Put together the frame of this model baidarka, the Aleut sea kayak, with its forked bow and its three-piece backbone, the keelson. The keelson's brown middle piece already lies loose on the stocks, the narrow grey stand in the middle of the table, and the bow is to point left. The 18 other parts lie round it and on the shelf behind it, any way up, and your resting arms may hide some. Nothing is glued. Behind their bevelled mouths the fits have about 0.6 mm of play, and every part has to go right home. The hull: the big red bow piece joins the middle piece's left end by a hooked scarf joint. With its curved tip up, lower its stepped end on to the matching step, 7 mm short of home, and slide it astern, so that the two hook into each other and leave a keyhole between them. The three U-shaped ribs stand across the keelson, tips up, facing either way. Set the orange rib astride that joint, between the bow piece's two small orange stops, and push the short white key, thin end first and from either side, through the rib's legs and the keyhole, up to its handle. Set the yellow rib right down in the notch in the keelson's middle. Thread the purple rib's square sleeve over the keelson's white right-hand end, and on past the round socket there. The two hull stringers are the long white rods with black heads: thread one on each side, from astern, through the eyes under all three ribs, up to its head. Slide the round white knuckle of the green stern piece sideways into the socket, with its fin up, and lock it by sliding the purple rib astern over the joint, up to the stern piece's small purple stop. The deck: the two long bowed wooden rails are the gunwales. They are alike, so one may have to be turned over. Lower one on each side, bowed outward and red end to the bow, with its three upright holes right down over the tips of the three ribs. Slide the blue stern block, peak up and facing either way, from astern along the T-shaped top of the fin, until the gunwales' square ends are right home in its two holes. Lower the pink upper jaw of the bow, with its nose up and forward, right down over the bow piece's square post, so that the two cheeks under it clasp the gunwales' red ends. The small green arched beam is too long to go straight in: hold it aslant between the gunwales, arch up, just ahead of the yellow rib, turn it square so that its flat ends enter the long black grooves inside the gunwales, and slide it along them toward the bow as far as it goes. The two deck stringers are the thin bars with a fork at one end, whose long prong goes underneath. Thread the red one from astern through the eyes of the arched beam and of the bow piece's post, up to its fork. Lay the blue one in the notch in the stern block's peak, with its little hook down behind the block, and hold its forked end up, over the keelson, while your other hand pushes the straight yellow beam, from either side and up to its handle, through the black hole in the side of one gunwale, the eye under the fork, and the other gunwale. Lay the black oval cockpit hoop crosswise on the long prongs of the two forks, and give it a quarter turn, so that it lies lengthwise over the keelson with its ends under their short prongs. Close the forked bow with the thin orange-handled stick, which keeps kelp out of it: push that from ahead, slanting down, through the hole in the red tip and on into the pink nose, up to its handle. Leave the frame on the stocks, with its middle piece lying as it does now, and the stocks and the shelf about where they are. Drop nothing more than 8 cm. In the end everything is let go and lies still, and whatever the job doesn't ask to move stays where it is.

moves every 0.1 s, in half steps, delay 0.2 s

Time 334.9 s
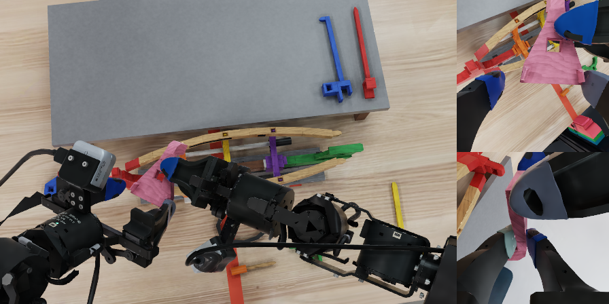C575 R480659289413530540464407492009e573628245 L476663280554567552584463460072e429623204

R536508501485506508492 L448472483511496508500
R532502500484504512492 L447466477518502504500
R532498500484504516492 L446462465520506503500
R524502499489502509492 L465478475512504502500
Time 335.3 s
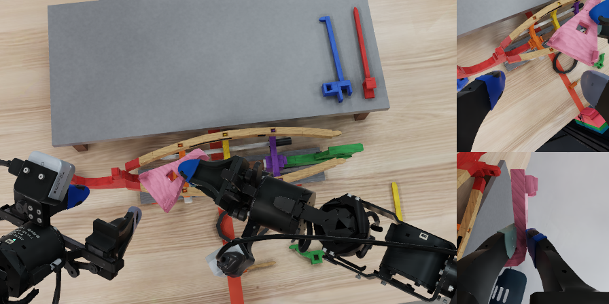C575 R486657289411525538475403504009e577626243 L465657277549566557587469461072e425614198

R522504501487502508492 L463482475510504503500
R526498503484502514492 L453470476518506502500
R533500506482504516492 L439464476522504503500e527494447
R524504503489502509492 L456480482512500502500
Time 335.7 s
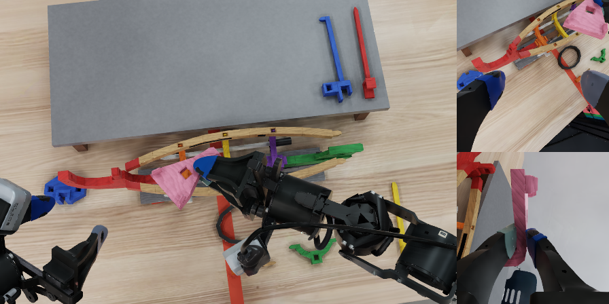C575 R491656289409520538484402514009e580625241 L458650272551559562585476453072e423605190

R526502501486502512492 L477464493516500502500
R534498502479504519492 L490440499524506501500
R533502506482504514492 L492444501522506501500e504484484
R530502504486504512492 L522468513520504503500e494486501
